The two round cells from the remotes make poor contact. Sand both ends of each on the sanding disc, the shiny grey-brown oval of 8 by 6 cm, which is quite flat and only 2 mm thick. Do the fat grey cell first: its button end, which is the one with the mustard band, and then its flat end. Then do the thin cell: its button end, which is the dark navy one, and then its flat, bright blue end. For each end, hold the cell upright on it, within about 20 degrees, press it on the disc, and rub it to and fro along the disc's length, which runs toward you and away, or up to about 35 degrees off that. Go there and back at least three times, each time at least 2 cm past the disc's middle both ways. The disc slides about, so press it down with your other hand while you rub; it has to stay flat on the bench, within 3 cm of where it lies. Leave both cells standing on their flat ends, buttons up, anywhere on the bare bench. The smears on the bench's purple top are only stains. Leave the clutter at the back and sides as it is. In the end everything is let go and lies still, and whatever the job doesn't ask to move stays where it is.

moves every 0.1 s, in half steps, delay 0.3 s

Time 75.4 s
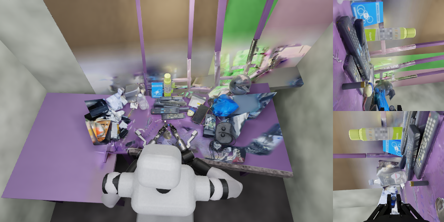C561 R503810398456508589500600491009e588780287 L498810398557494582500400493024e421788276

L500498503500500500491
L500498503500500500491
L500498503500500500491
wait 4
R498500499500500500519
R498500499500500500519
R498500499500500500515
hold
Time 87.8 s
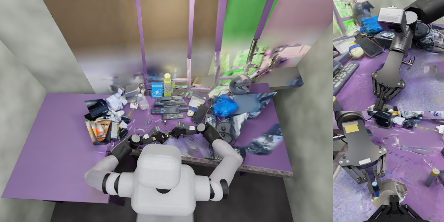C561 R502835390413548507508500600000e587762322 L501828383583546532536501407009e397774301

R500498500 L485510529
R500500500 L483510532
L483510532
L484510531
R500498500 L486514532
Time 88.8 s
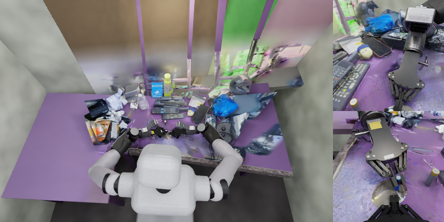C561 R502835390413549507508500600000e587762322 L498828394583547531535500406010e401774307

L502514481
R500502500 L505512471
L505512464
R500504500 L506514462
L507516460
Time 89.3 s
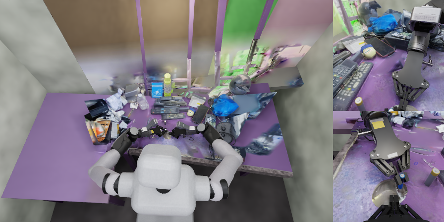C561 R502835390413549507508500600000e587762322 L497828395582546532536501407010e401775307

L507516460
R500502500 L507516460
L507516460
L507514460
L503514470
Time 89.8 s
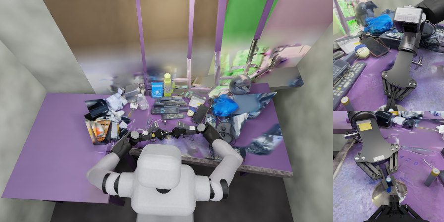C561 R502835390413548507508500600000e587762322 L499828388582546533536501407009e399775303

R500500500 L502514474
L503514472
R500476500 L503478477
R500450500 L501442486
R499456504 L501450498e493496490
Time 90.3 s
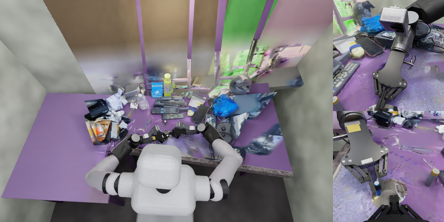C561 R502835390413548507508500600000e588762322 L501828383582546533536501407009e398775300

R500482507 L500484503e503504492
R499500504 L502506497
R498502503 L501506498
R500500500 L500500500
R500500500 L500500500
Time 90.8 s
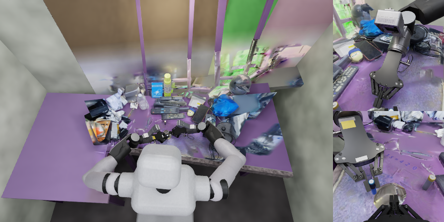C561 R502829390413549507508500600000e591760321 L501822381582548532536500407009e396773298

hold
hold
hold
hold
hold
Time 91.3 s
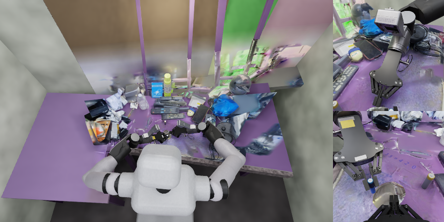C561 R502830390413549507508500600000e591760321 L500822381582548531536500407010e395773298

hold
R506492499 L488504499
R513486500 L477508500
R536470499 L449522501499500504491
R550456500 L429528501
R560448503501500498540 L437528500
R557448501501500498540 L457526500
R542462504501502498529 L481518498
R528476503501500498510 L490512500
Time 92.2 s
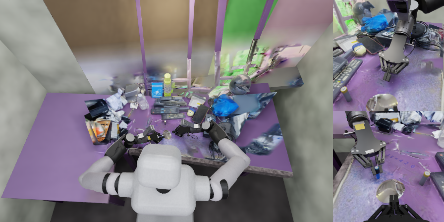C561 R509824389413549506507501600005e596757319 L491825381582548531535501406010e392771297

R512486501 L497508498
R505492504 L500506497
R500496503 L500504497
R502496504 L501504498
R502496504 L501504498
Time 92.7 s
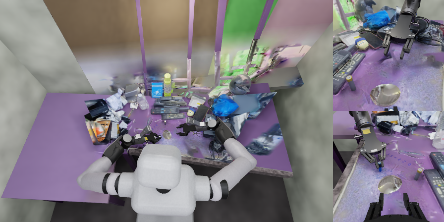C561 R517817388413549506507500600039e601752316 L487828382581549531536501407010e391770296

R503498502
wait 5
L500502500
hold
L500500500
hold
hold
hold
L500500500500500500521
L500500500500500500521
L500500500500500500516
hold
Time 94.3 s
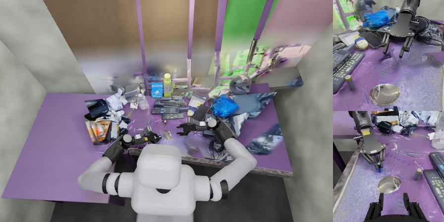C561 R517817389413549506507500600039e601752316 L487829381582549531536500407011e391770296

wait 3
L497498500
L497496500
L484484495
L473474489
L464472488
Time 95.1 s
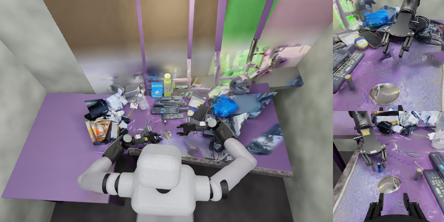C561 R517817389413549506507500600039e601752316 L487829381581549531535500407029e390770295

L465468486
L469468491
L475470496
L484474498
L488480499
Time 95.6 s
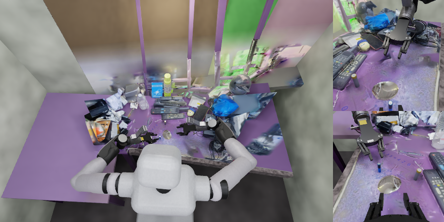C561 R517817389413549506507500600039e601752316 L480822379582549531536500407029e385764293

L494490498
L496496499
hold
hold
hold
